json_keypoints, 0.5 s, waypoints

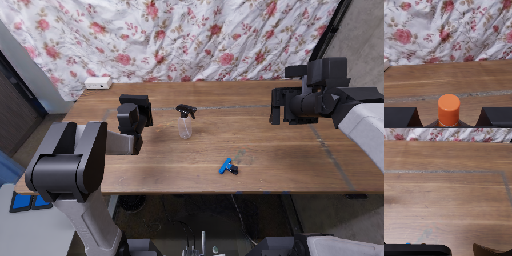R 341 -247 234, 75 0 -66, 0 -100 1, 72. L 510 235 124, 99 -5 -14, -6 -100 -4, 23. Camera -66 37 637, 69 1 -73, -1 -100 -2
{"right": {"points": [250.6, -246.9, 313.0, 340.8, -201.1, 233.7, 341.2, -293.2, 234.5]}, "left": {"points": [391.9, 241.4, 141.2, 509.2, 213.5, 123.1, 511.7, 256.6, 124.6]}}

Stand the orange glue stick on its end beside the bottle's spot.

{"right": {"points": [250.6, -246.9, 312.8, 340.7, -201.1, 233.4, 341.1, -293.2, 234.2]}, "left": {"points": [385.1, 244.8, 87.2, 503.8, 225.7, 73.6, 504.7, 257.6, 73.7]}}
